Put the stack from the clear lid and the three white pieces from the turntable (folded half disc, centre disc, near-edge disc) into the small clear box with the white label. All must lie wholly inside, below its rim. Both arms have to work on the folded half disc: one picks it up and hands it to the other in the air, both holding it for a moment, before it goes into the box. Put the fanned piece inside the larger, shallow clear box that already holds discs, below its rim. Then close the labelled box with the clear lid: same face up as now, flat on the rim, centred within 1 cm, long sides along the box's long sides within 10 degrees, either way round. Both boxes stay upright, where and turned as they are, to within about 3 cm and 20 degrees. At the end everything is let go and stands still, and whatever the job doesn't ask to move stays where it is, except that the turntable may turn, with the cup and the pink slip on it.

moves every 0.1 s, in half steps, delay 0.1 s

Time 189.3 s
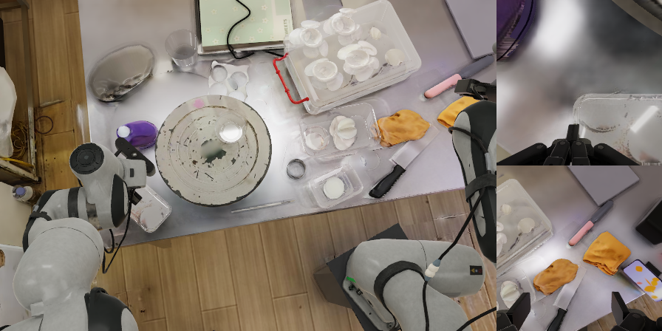C577 R625741344510594533596500471089e587674206 L417820306500600499576499435001e435672224

L507504504
L505502503
L505502503
L509476496
L510450490
L514406476
L518372464
L524350454502496497499
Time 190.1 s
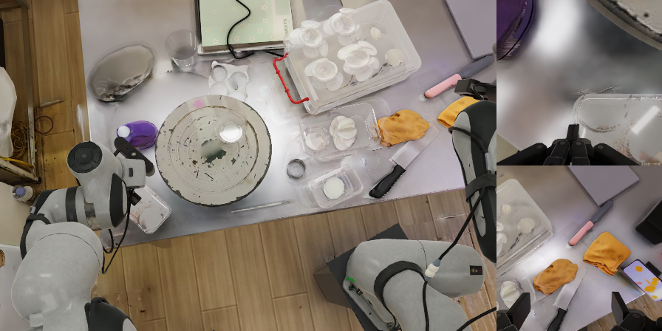C577 R625741344510594533596500471089e587674206 L417813304500600498576498435001e437669219

L531342446504492498499
L555356444503478499499
L575374446503466499499
L594416464503462499499
L606452487504466498499
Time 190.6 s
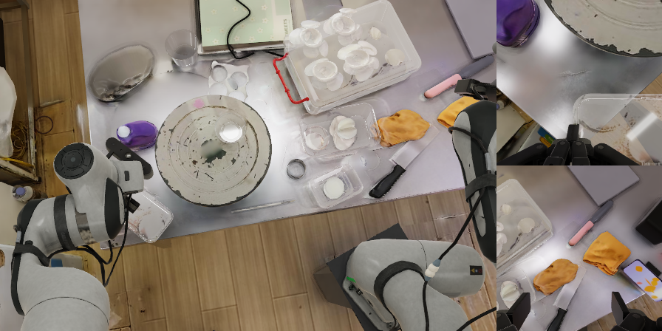C577 R625741344510594533596500471089e587674206 L422788296500600498580498440001e446660197

L612478502504470498499
L589494510503476495499
L588500516501476494499
L590498520501474494499
L602498524502472497499
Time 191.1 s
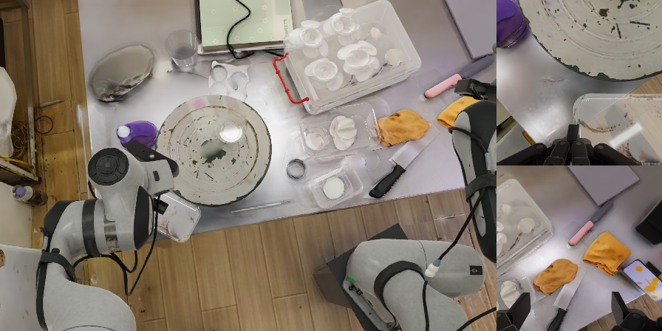C577 R625741344510594533596500471089e587674206 L440782292499600499589500455001e452659188

L588496523502478497499
L593496526503478495499
L597494528501474494499
L606494533501472494499
L592494532501476494499
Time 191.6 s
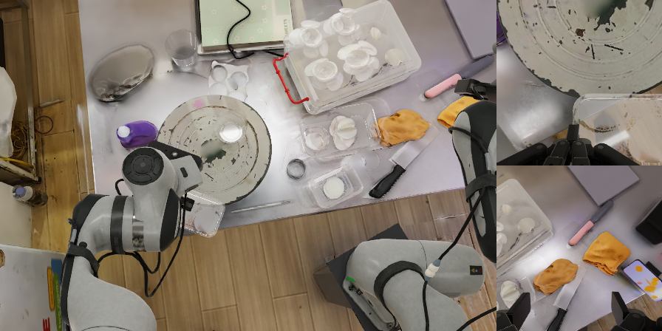C577 R625741344510594533596500471089e587674206 L454782293499600499594501467001e453659188

L597496535501478494499
L602498536500476493499
L614500538500472493499
L599502536498478492499
L603504538498478492499
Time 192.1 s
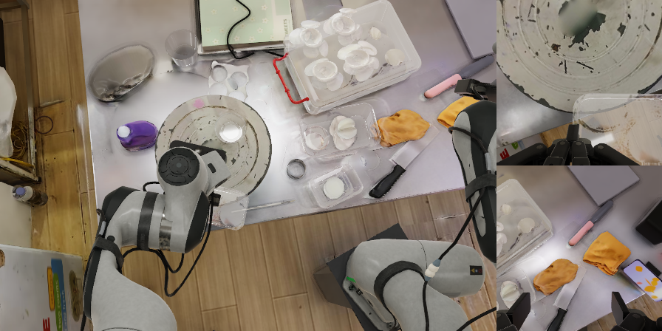C577 R625741344510594533596500471089e587674206 L469781294498600501598503479001e455659189

L606506540498476492499
L615506541498472492499
L601506537497478494499
L603506538497478494499
L603506538497476494499
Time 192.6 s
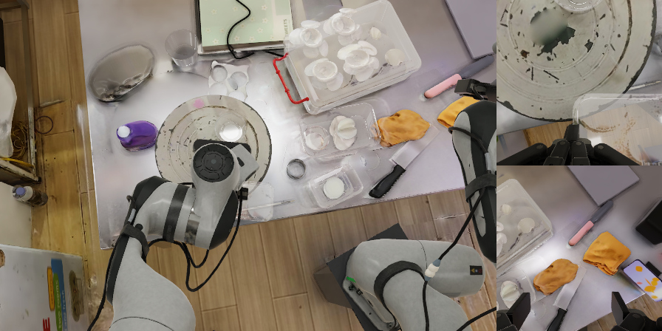C577 R625741344510594533596500471089e587674206 L484781295499600501600501492001e456659193

L611506540498474496499
L594508538498480496499
L598508538497480498499
L602508540497478498499
L611508540497474498499
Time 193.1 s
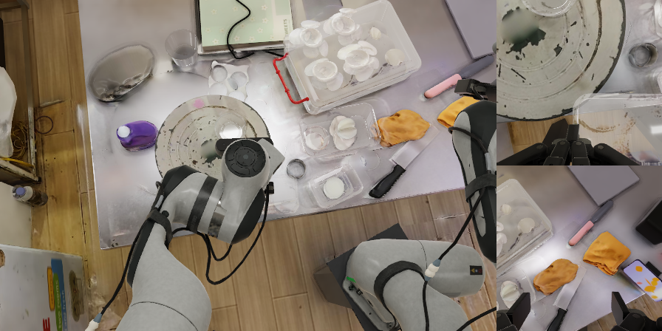C577 R625741344510594533596500471089e587674206 L499780297500600501600500505001e457661198

L595508539498480499499
L600510539498480499499
L602510540499478497499
L613510540498474496499
L596510537497478498499
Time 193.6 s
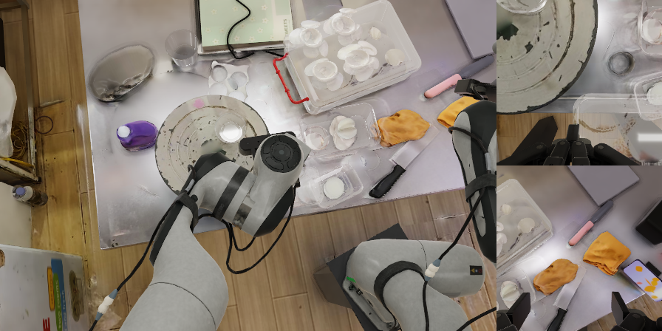C577 R625741344510594533596500471089e587674206 L513780299500600501598500518001e458663206

L599514536497478498499
L603518538498478499499
L614520538498476499499
L597520535498480499499
L597538533497478498499
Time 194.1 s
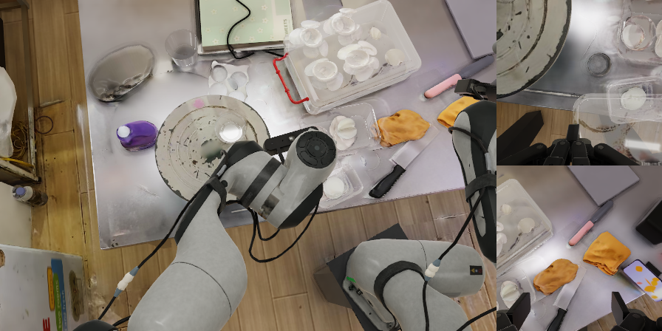C577 R625741344510594533596500471089e587674206 L529780301500600501596500530001e461666214

L592554532497476498499
L592568532498474499499
L572588527498480499499
L553596524499486497499
L536596525501492498499
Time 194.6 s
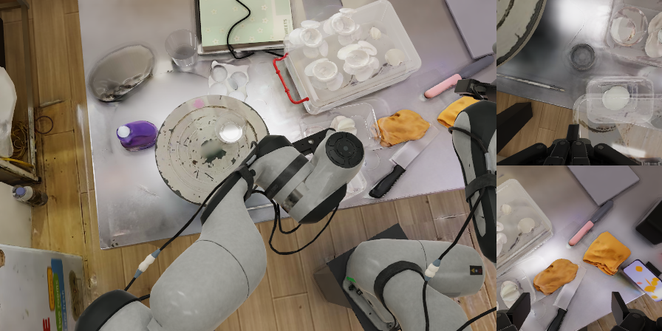C577 R625741344510594533596500471089e587674206 L540787300500600499592501540001e465671222

L525588524502494497499
L524570523504494498499
L523560520504494498499
L522552517505494499499
L521548516505496499499
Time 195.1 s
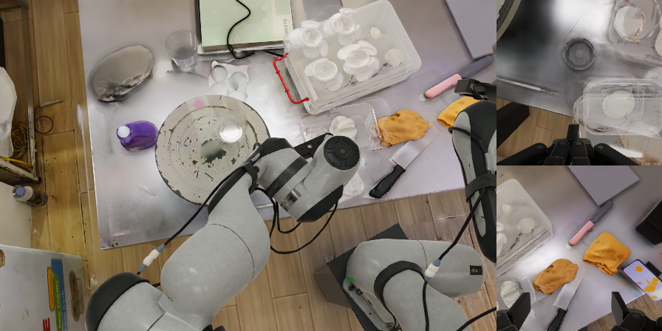C577 R625741344510594533596500471089e587674206 L541799301500600498591501541001e467676228

L521546516505496499499
L519546515505496499499
L519546515504496498499
L520546514504494498499
L520544514504494498499
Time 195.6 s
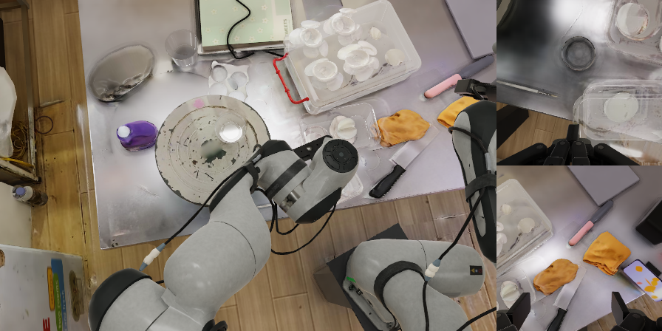C577 R625741344510594533596500471089e587674206 L541802301500600498591501541001e467677229

L521538516505496499499
L521532516505496499499
L521528516505496499499
L521526516505496499499
L521526516505496499499
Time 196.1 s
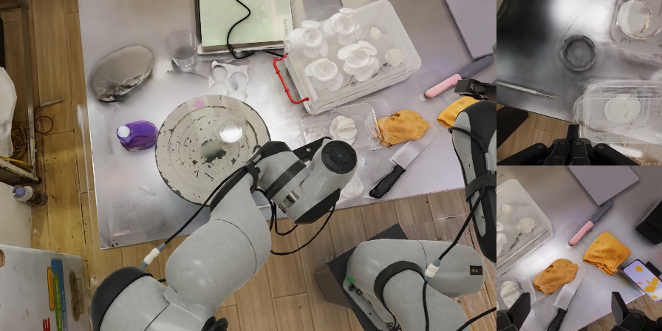C577 R625741344510594533596500471089e587674206 L541804301500600498591501541001e468678230

L521526516504494498499
L519528515504494498499
L519528515504494498499
L519526515504496498499
L522526515504496498499
L522526515504496498499
L522526515504496498499
L522526515504496498499
L522526515504496498499
L518524513
L515518511
L510508510
L506500513
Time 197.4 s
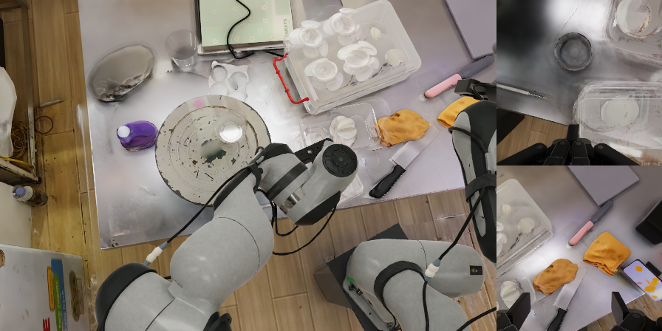C577 R625741344510594533596500471089e587674206 L543808301501600499591499542001e469679232

L504496514
L503496511
L504500505
hold
L501502498
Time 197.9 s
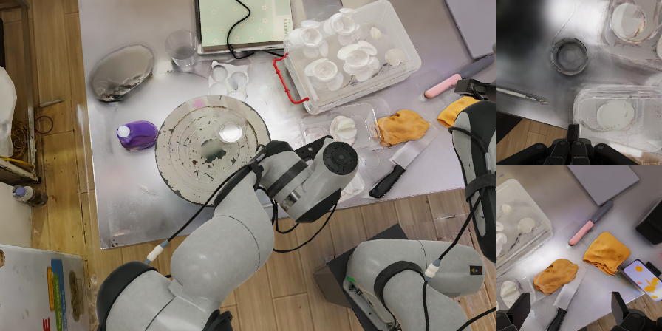C577 R625741344510594533596500471089e587674206 L544807303502600500590498543001e469680232

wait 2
L498500496
L498500496
L498500496
L496510495
L496518495498500503499
L497518494
L499520495
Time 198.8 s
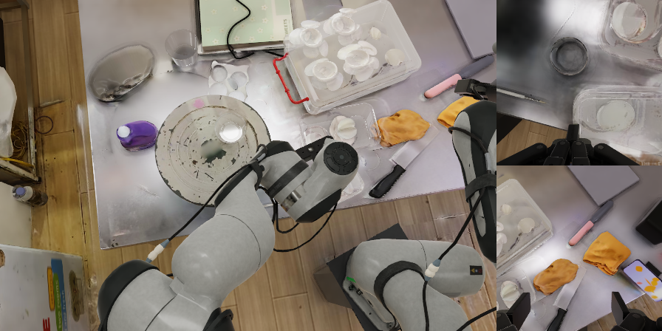C577 R625741344510594533596500471089e587674206 L544808303501600500590499543001e469680233

L499518497
L500514500
L500516500
L502516501
L503514502
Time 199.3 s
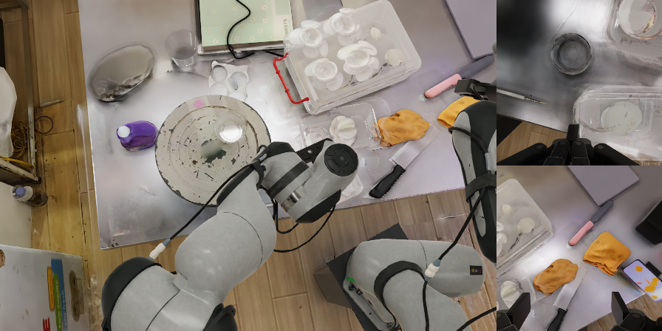C577 R625741344510594533596500471089e587674206 L543812302500600499590501543001e470682234

L503510502
L503504502
L503502502
hold
hold
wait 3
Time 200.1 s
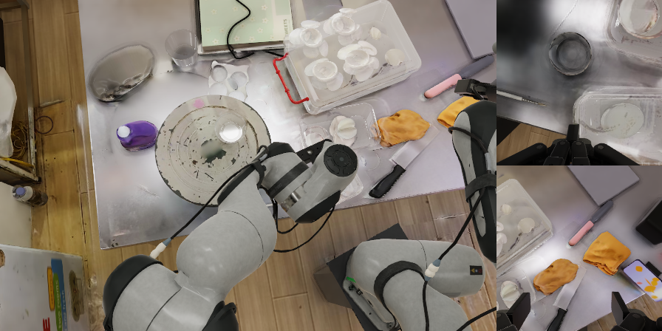C577 R625741344510594533596500471089e587674206 L543813302500600499590501543001e470682235

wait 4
L500500500
hold
hold
hold
L500500500502500501529
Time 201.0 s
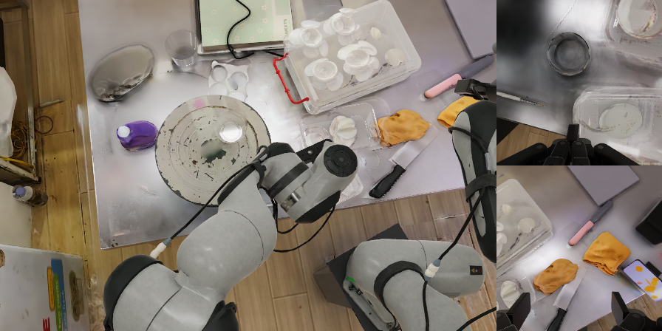C577 R625741344510594533596500471089e587674206 L544813303500600500590500543001e471683235

L500500500502500501529
L500500500500500500528
L500500500500500500514
hold
hold
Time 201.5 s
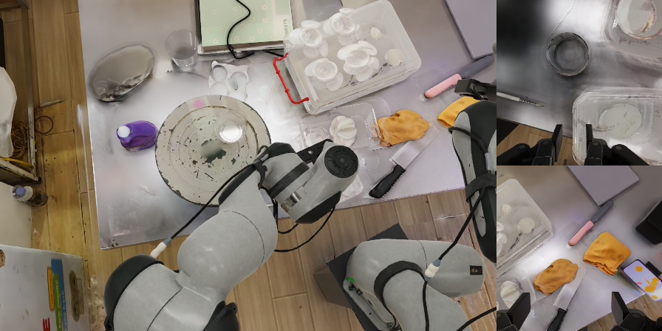C577 R625741344510594533596500471089e587674206 L544813303500600500590500543030e471683235

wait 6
L500484500
L500470500
L500452500500500500540
L498438496500500500540
L496402491497500501540
L493372484496500502540
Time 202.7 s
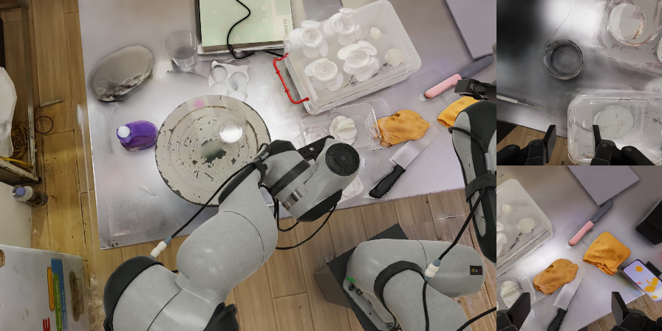C577 R625741344510594533596500471089e587674206 L545810305501600502590499543052e470681234

L490362481495500501531
L490368478494500499518
L486408476492502498500
L487448474492502498500
L489478475489502498500
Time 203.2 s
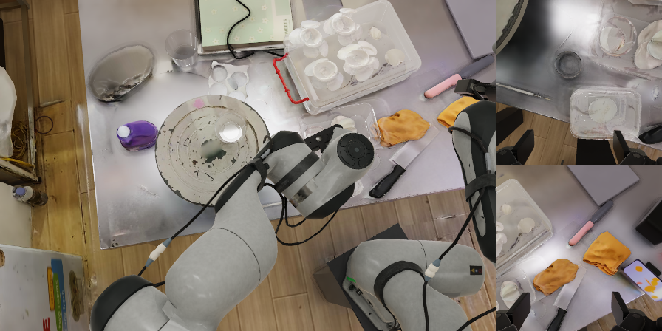C577 R625741344510594533596500471089e587674206 L545790306499600505590499544090e469675226

L493492473488502497500
L493494473488502497500
L494492474490502497500
L495492476490502497500
L495492476490502497500
L495492476490502497500
L495492476490502497500
L495492476490502497500
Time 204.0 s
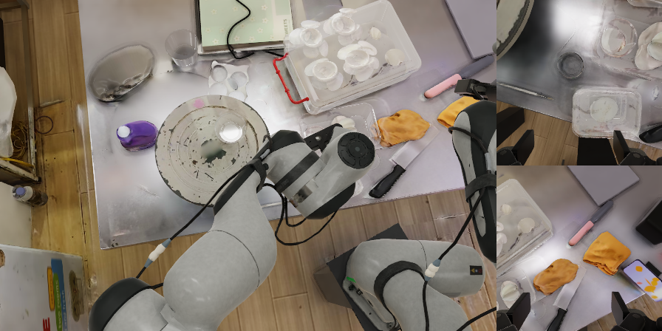C577 R625741344510594533596500471089e587674206 L544789306499600504590499544090e468674226

L494492478492504498500
L493492484494502499500
L494492490
L495492493
L495492493
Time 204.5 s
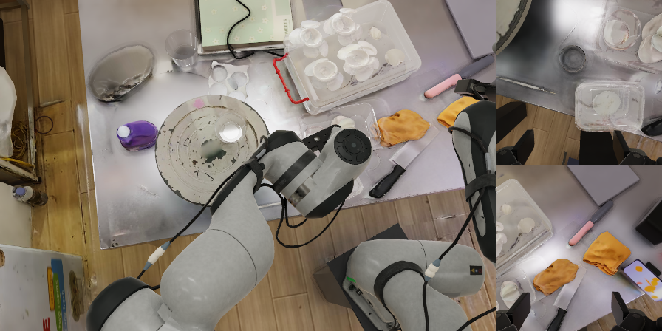C577 R625741344510594533596500471089e587674206 L544789304500600500590500544090e468674226

L497492494
L497492494
L497492494
L497492494
L496492495
L496492495
L495494497
L495496497
L495498497
